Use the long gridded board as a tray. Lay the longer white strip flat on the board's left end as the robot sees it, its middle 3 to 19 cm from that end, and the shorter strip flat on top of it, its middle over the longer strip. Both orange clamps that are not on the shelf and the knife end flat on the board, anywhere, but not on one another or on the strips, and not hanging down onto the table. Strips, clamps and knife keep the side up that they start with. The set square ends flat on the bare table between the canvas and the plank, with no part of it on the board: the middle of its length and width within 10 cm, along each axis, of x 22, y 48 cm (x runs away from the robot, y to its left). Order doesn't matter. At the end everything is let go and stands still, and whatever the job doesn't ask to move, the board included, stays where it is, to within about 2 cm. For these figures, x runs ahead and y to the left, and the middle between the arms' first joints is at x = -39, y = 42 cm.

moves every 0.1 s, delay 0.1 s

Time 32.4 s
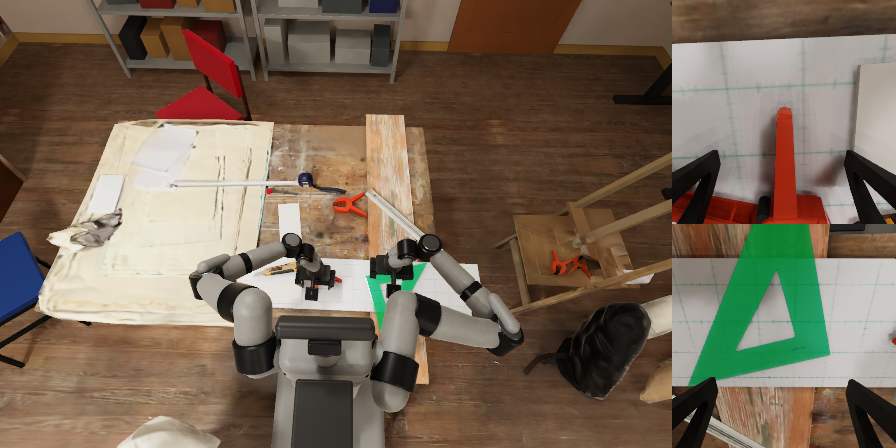C559 R548793375500600499400500505089e604733313 L487821378500598482400502508089e419735347

L496477503
L497488500
L499496499
hold
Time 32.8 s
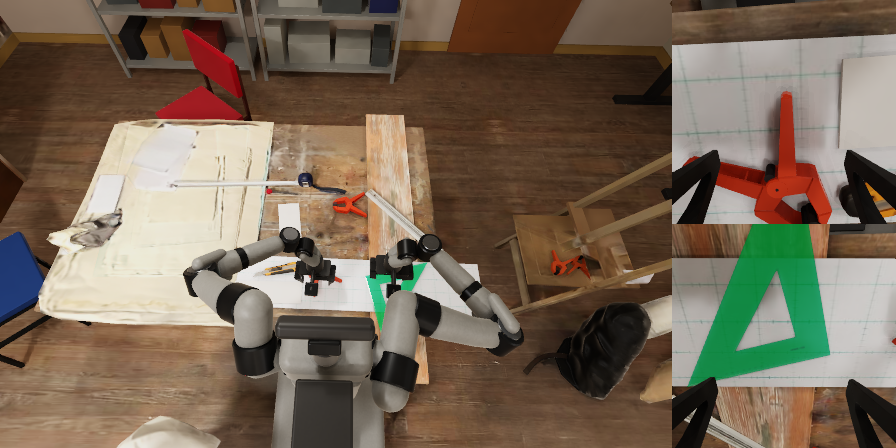C559 R548793375500600499400500505089e604733313 L487814379500599483400502508089e417730347

L499500498
hold
hold
hold
hold
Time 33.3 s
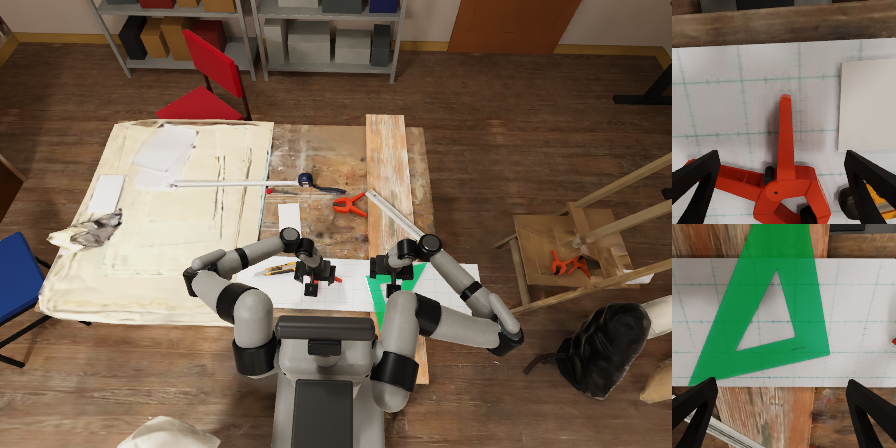C559 R548793375500600499400500505089e604733313 L486814378500598482400502508089e417731347

L499500506501499499500e500501500
L497503522506499499500e502504501
L494506544511498500500e505509503
L490508561515496500500e509515505
L488509566517496500500e510519505
L481509567516495501500e511520504
